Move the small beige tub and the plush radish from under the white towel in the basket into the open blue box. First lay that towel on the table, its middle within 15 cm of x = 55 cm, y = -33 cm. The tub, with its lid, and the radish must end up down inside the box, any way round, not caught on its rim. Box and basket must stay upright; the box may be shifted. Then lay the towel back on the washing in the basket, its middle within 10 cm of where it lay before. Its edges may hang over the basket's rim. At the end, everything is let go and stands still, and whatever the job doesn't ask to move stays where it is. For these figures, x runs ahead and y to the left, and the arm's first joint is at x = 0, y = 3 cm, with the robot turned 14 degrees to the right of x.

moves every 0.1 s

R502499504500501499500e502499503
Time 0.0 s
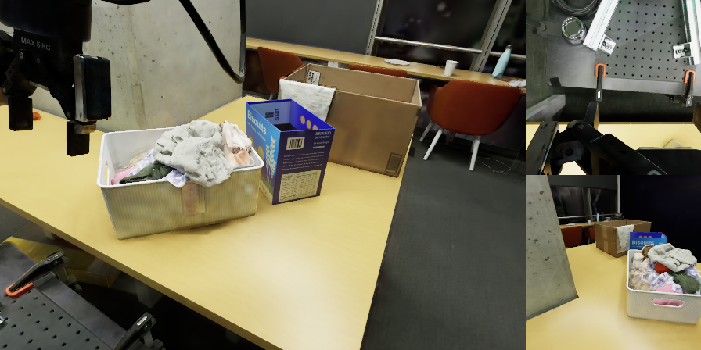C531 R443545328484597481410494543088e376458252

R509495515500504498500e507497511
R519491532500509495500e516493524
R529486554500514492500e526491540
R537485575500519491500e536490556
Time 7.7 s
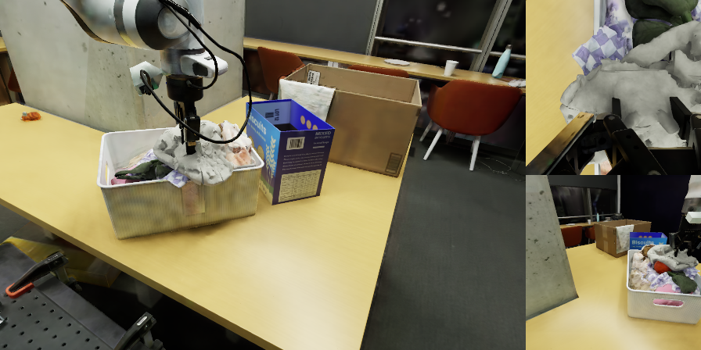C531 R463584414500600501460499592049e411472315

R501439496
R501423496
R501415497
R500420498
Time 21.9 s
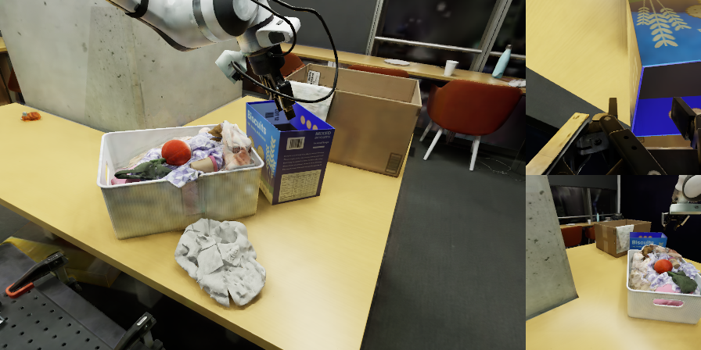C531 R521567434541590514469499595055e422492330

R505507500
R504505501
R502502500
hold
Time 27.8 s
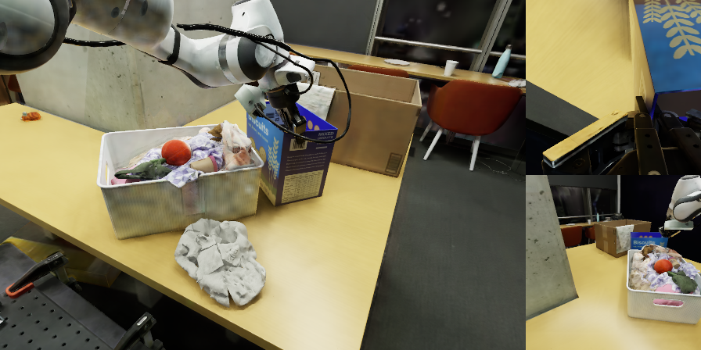C531 R532586436542590514469500595005e431510334

R528485451499504500495
R528485445499505500495
R525485443499505500495
R522485442500505500495
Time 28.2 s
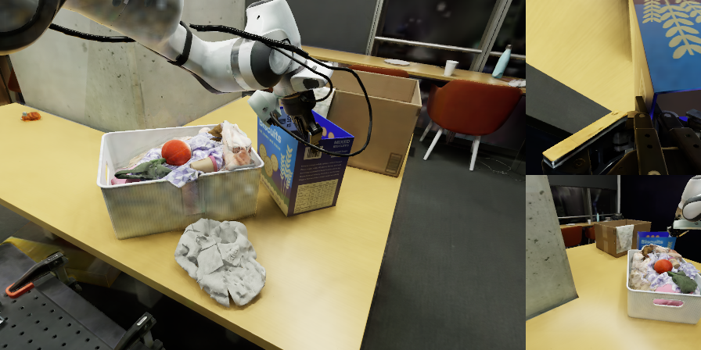C531 R541586424542590513472500596005e433505330

R514485455499504500495
R511484454499504500495
R509484452499504500495
R510484446500505500495
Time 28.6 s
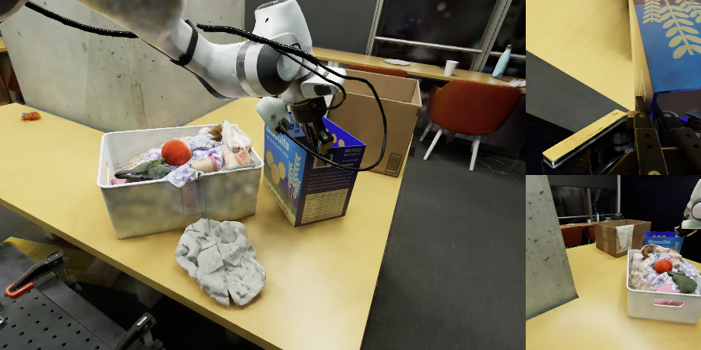C531 R545586413542590512474500596005e434499326

R508484455500504500495
R506484452500504500495
R504484449500504500495
R503484444500505500495
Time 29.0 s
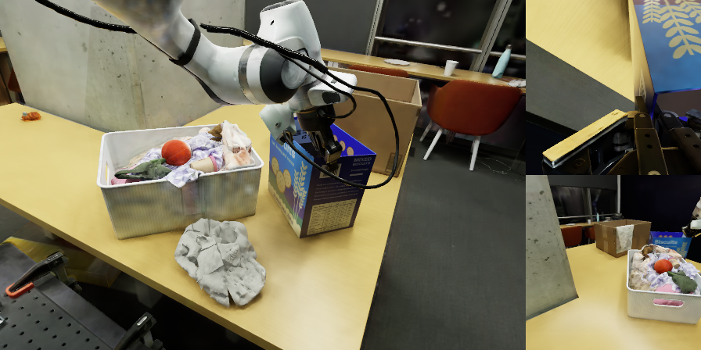C531 R547586404542590511476500597005e434494322

R501484454499504500495
R499484452499504500495
R496484450499504500495
R495484445500504499495
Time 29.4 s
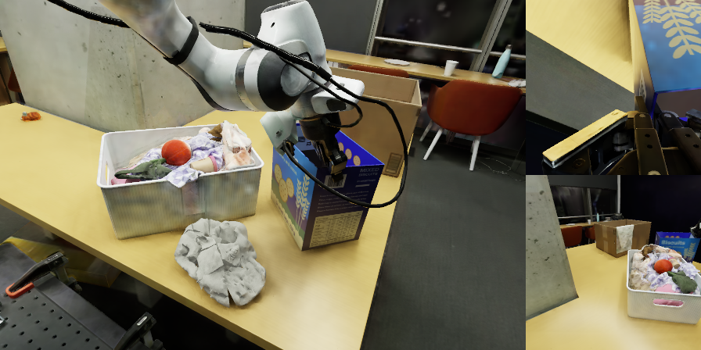C531 R547586391542590509479500598005e432488317

R496484455500504499495
R493484453500503499495
R491484450499503499495
R489484445499504499495
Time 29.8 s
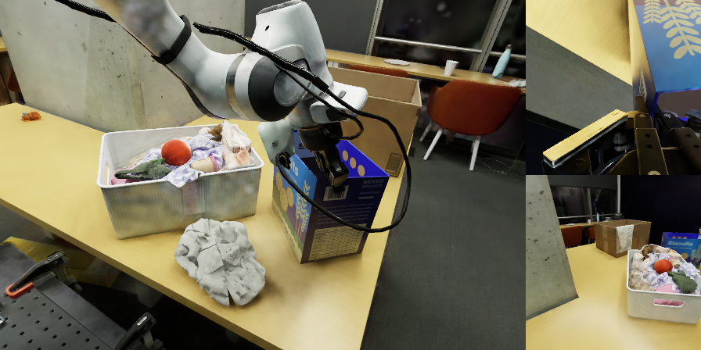C531 R545586380542590509482499598005e430482313

R492483455499503499495
R489483454499503499495
R486484453499503499495
R484484449499503499495
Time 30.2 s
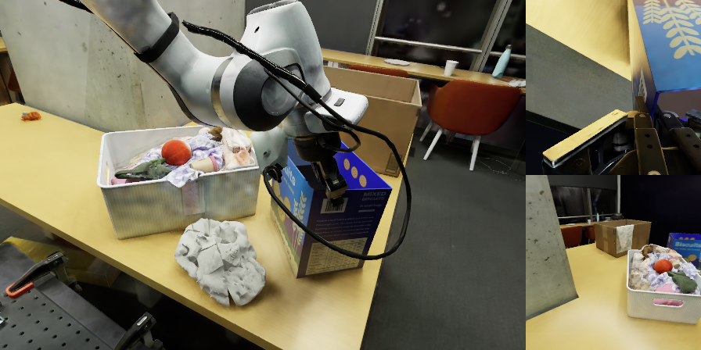C531 R542586369542590507484499599005e427477308

R488484458
R487483460499502498495
R487484463
R488484465500503498495
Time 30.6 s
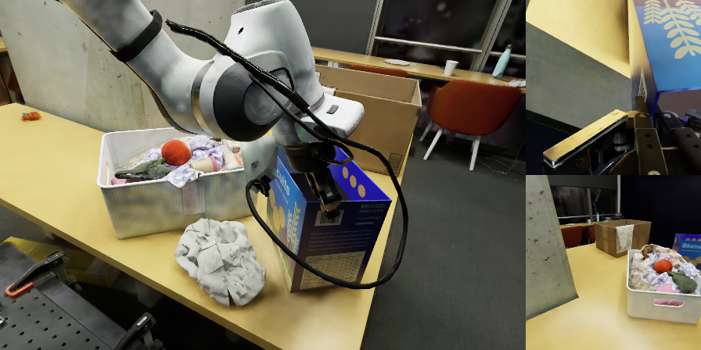C531 R538586359542591507485500599005e423472304

R489484468500503498495
R492484475500503498495
R495487479500503498495
R497490483500503498495
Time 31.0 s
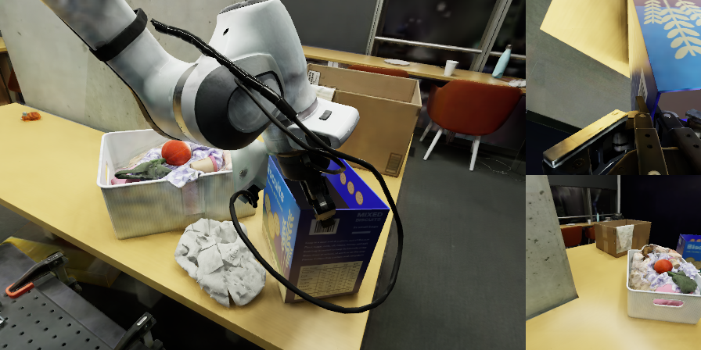C531 R534586353542591506486500599005e421469301

R498492485500503498495
R500492487499503498495
R501493489499502498495
R502496490499502499495
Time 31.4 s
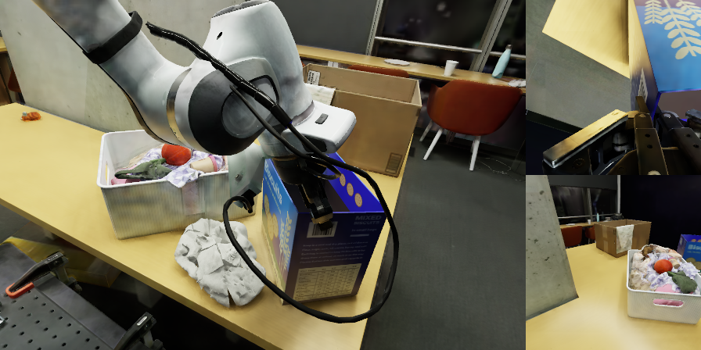C531 R534586352542590507486499599005e421469300

R502499490499503499495
R503500490499503499495
R503500490499503499540
R503500490499503499540
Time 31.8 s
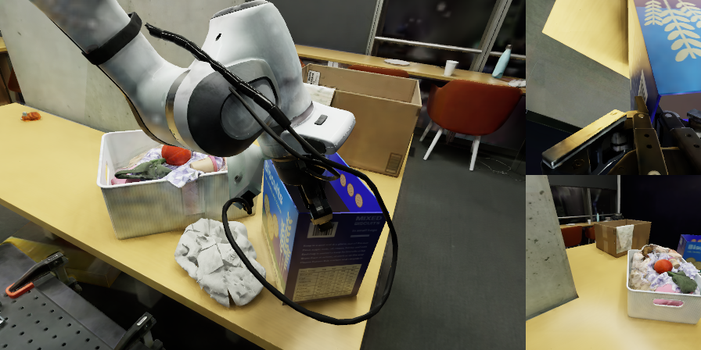C531 R533587352542590507486499599011e421469300

R503500491499503499538
R507493495500503498529
R508489498501503498520
R507490501501502498511
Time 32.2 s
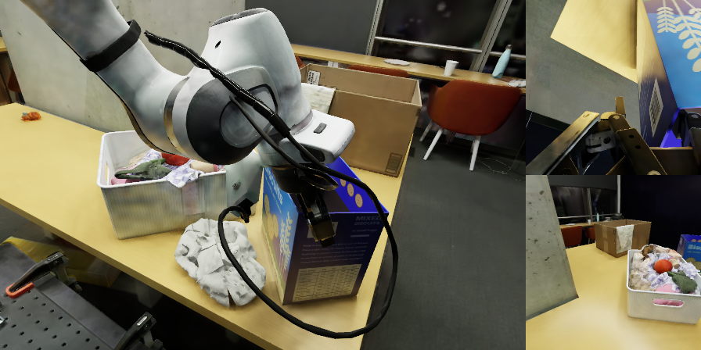C531 R533588349542590505487500599044e421469300

R505491503
R502493503
R500496502
hold
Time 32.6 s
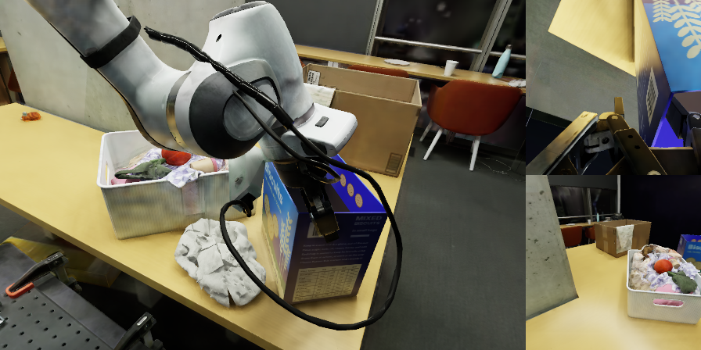C531 R534586350544590506488500599045e421469300

hold
hold
hold
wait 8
R496485500
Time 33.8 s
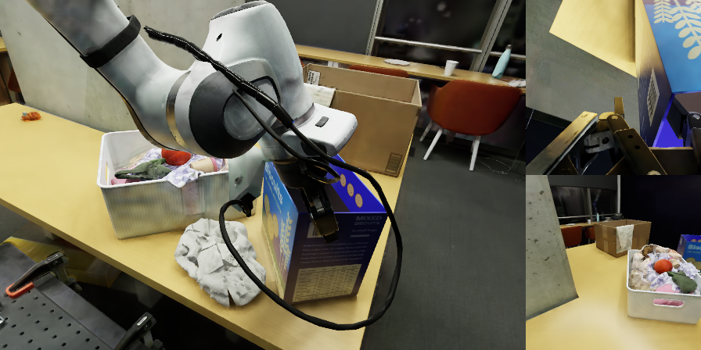C531 R534586350543590505488500599045e420468299

R492470499
R478458508500499500500
R465451516500498501500
R456464523500497502500
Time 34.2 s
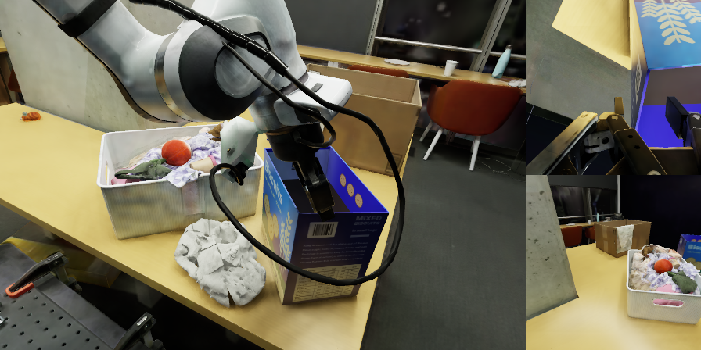C531 R530576353543590505487501599045e415465296

R453479527501496502500
R455493528501496502500
R468501519
R470503520500498502505
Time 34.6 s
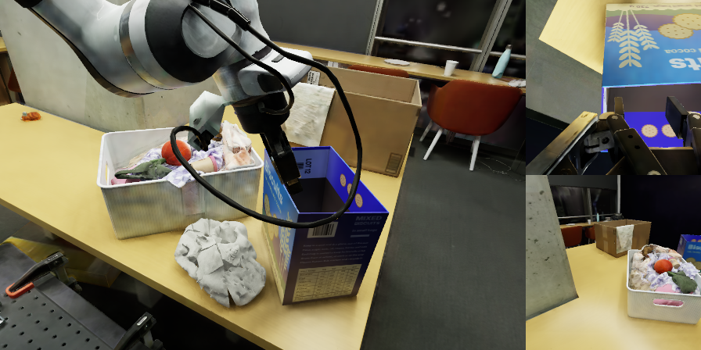C531 R518572361542591507482501598045e409461292

R469501523500498501505
R464499528500497501500
R471499523
R469498523501497502500
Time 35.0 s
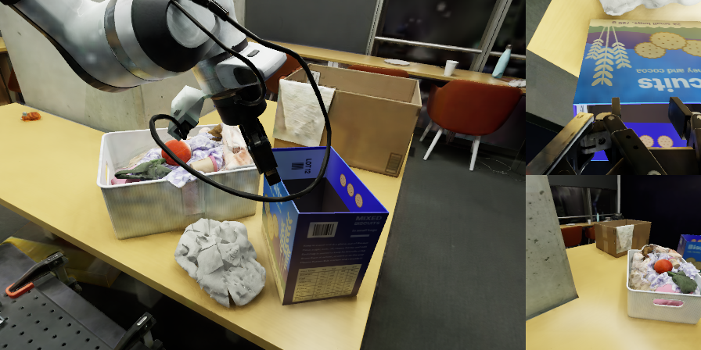C531 R509572369540591507479502598050e407461293

R469498524501497502500
R464498527501497502500
R471499522
R470499523501498501500
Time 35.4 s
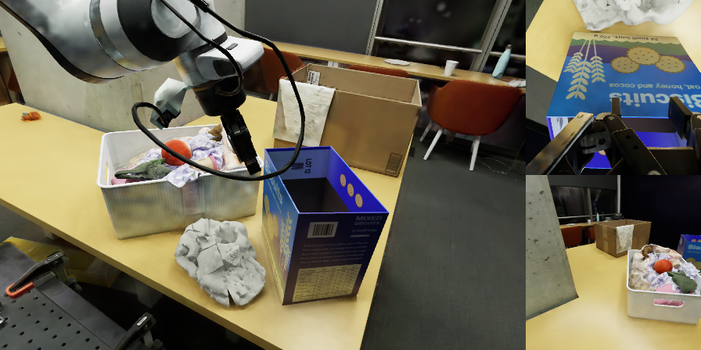C531 R500572376539592509476501597050e405460293

R469499524500497501500
R465499528500497502500
R472499522
R471498524501498501505
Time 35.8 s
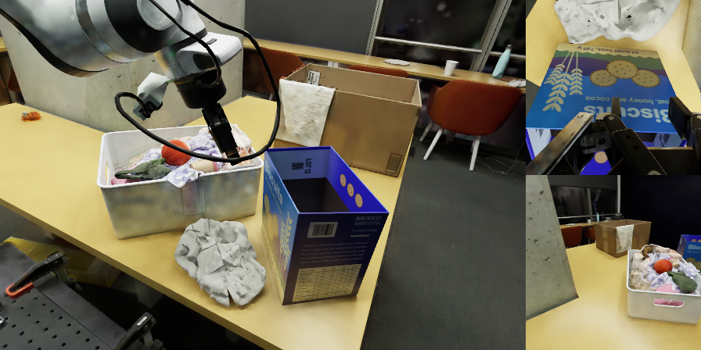C531 R491572383537592509472501596050e403460294

R471498526501497501505
R466498530501497502500
R474498524
R473498526500498502500
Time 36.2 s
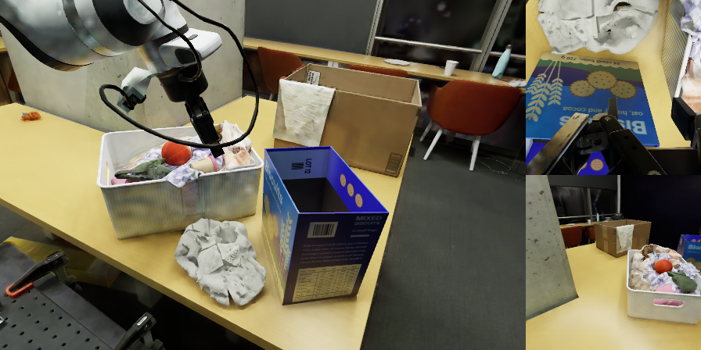C531 R482572390536593511469501595055e401460294

R472497528500498502500
R467498533500497502500
R474499528
R474500529501498502500
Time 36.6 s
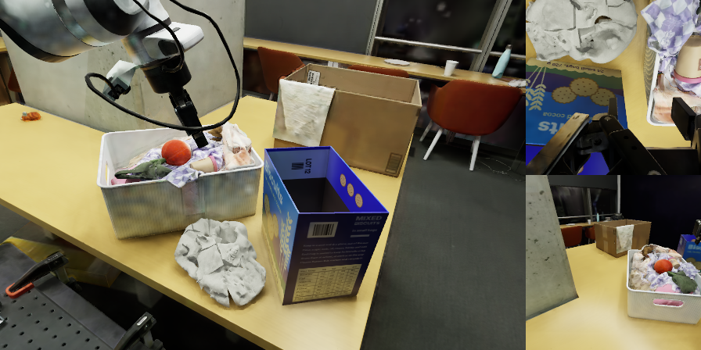C531 R473571397535593511465502594055e400460296

R477501528
R477502528501499502500
R478503527500499503500
R483504524
